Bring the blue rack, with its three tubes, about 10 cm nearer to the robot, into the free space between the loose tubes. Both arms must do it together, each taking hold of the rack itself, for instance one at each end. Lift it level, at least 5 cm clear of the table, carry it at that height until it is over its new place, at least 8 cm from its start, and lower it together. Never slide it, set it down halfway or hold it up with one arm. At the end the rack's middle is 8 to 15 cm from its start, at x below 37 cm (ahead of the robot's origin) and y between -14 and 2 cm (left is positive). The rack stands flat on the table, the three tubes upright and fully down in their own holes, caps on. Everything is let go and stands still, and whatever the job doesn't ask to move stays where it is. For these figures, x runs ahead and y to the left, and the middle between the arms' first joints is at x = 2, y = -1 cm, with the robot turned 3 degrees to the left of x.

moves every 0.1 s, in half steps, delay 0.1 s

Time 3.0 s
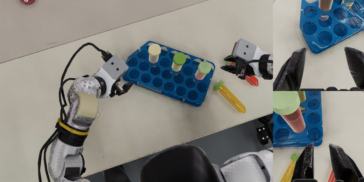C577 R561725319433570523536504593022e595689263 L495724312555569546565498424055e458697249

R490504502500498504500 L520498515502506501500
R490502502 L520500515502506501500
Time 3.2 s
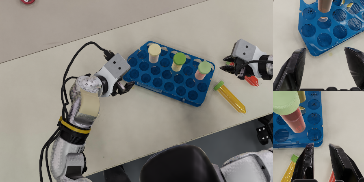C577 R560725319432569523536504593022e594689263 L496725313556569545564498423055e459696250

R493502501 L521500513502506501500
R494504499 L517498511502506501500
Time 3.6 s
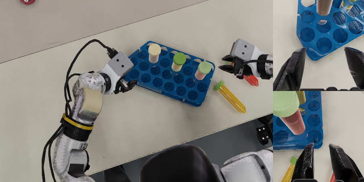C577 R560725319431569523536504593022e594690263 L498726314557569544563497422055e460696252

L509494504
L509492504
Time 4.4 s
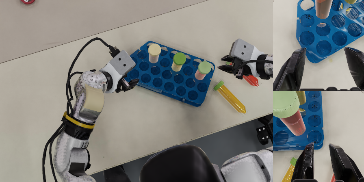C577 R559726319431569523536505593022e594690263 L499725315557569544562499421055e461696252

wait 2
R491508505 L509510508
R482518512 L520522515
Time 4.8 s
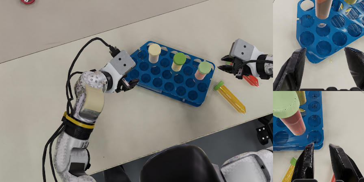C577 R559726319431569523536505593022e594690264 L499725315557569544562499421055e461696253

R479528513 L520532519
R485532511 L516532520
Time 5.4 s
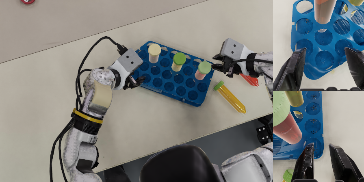C577 R554731322431568522535505594022e591694266 L504731319558569544562498421055e466698255

R494516504 L505518509
R494514504 L506516507
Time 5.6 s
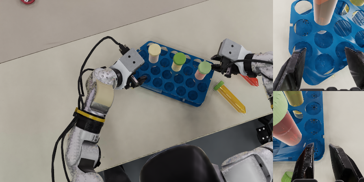C577 R553733322431569522535505594022e590694267 L505733320558569544562498421055e467698255

R494512504 L504514506
R495512502 L504512506
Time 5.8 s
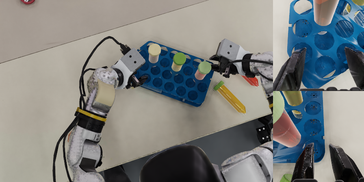C577 R552734322431569522535505594022e589695267 L506734320558569544562498421055e468698256

R497510503 L505512504
R498506504 L503510503
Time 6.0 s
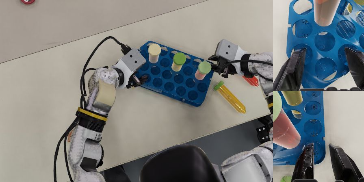C577 R552734322431569522535505594022e589695268 L506735321558569544562499421055e469698256

R499504502 L500508500
L498506499
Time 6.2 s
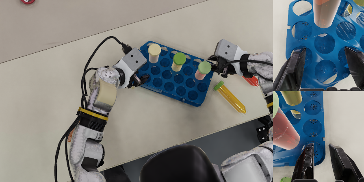C577 R552735323431569522535505594022e589696268 L507735321558569544561499421055e469698256

L498506499
L498506499
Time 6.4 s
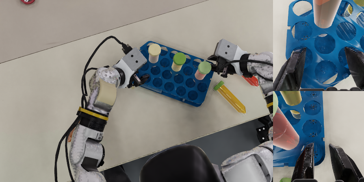C577 R552735323431569522535505594022e589696268 L507735321558569544561499421055e469698256

L496506498
L497504497
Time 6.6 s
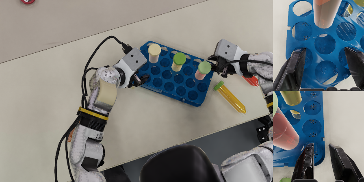C577 R552735323431569522535504594022e589696268 L507735321558569544561499421055e469698256

L497504497
L496504498
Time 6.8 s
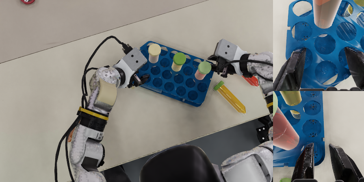C577 R552735323431569522535504594022e589696268 L507735321558569544561499421055e469698256

L498504499
L498504499
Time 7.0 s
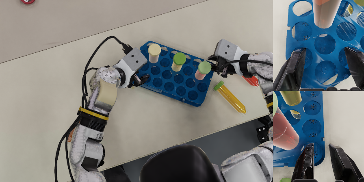C577 R552735323431569522535504594022e589696268 L507735321558569544561499421055e469698256

L498502499
L498502499
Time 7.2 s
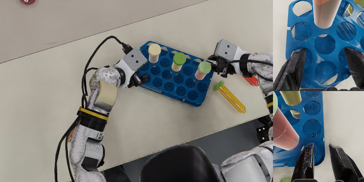C577 R552735323431569523535504594022e589696268 L507735321558569544561499421055e469698256

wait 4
R500502500499500502479 L498502499500498500460
R500502500500500500479 L499502497500500500460
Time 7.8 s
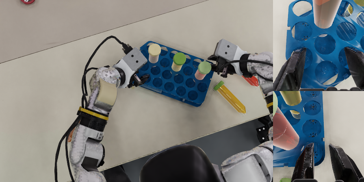C577 R551735323431568523535504594011e589696268 L506735321557569544561500421045e469698256

R503502499499500502491 L499504497501498498460
R503502499497500501491 L501504498501498498460
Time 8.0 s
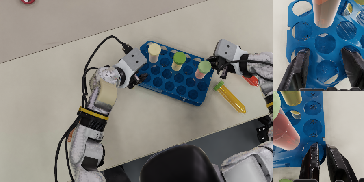C577 R551735323431568523535504594011e589696268 L506735321557569544561500421045e469698256

R501502498497500501491 L501504498499498497460
L499504497
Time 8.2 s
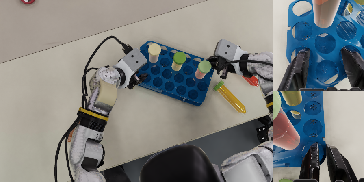C577 R552735323431568523535504594011e588696268 L506735321557569545561501421044e469698256

R501500498
hold
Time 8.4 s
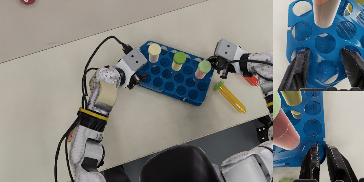C577 R552735323431568523535504594011e588696268 L506735321557569545561501421044e469698256

R501492498 L501496498496500498490
R501486498496500498491 L501490498494500498490
R501466498491500496491 L501472498489498495490
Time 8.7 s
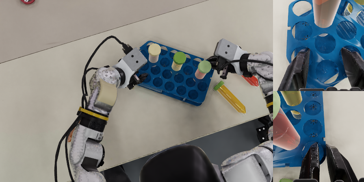C577 R552734323431569522535505593011e589695268 L506735321557570543561499421043e469698256

R502448501487498495491 L500454500486498492460
R498430504493500497491 L498436504492498494460
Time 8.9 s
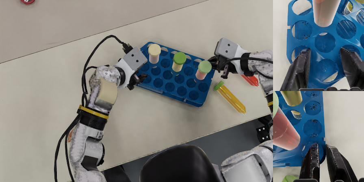C577 R552732322432571519535509593011e589694269 L506734320558571540561495421041e469696257

R497420507 L499422508500498496460
R497424507 L497422507503498497461
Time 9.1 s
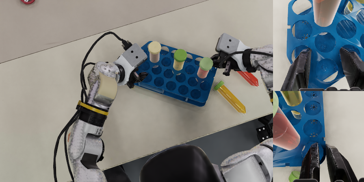C577 R552727322433573516535512593011e590691270 L507729319559572537561491421040e469694259

R496428509506500502491 L496426509505498498490
R496450509506500502491 L496448509507498499490
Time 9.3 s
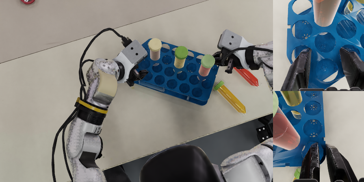C577 R552721322433573515535513593011e591687271 L507723319559572536561490421040e468691260

R498468510506500502491 L498468510507498499490
R498480510507500503491 L498478510507498499490
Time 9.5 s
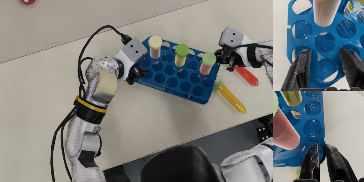C577 R552719322433573515535513593011e591686271 L507721319558573536561490421040e468690261

R498480510508500501491 L497480512507498499490
R498480510508500501491 L497480512507498499490
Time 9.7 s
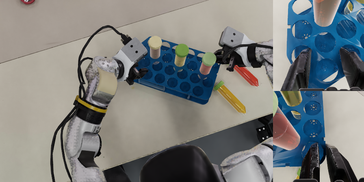C577 R552719322433573515535513593011e591686271 L507721319558573536561490421040e468690261

R498482510508500501491 L497480512507498499490
R498486510506498502491 L496484509505498498490
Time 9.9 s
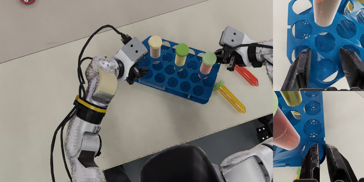C577 R552718322433572516535512593011e591686271 L507720319558572537561491421040e468689261

R497490507 L497488507
R498496504 L498494504
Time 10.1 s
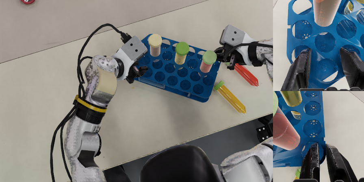C577 R552717323432572517535511593011e591686271 L506719320558572539561492421040e468689261

hold
hold
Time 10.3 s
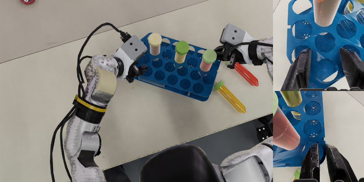C577 R552717323432571518535510593011e591686272 L506719320558571539562493422040e468689261

hold
R494502484502500501491 L493498486502500501490
R488502471 L487498475
R479502452505502504491 L479496456505502504490
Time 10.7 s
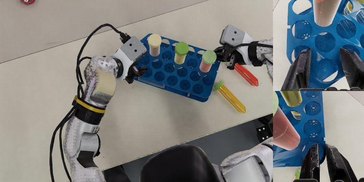C577 R551717321432571518535510593011e592686270 L506719318559571538561492421040e466690259

R472502443507502505491 L472492447508500506490
R465498433507502505491 L468492437508502506490
